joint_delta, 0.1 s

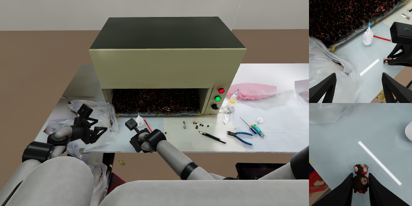R joints 7 -8 -39 -79 -18 43 -10, 465 154 29, 41 44 -79, 72 -69 -1, 21. L joints 35 51 27 -124 26 18 -44, 456 295 173, 66 -53 -53, -64 -77 -2, 63. Torso joints 720. Base. Camera 66 57 717, 69 0 -72, 0 -100 -1

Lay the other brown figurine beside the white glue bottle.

R500495505516496489500494 L500500500500500500500501 B500500500
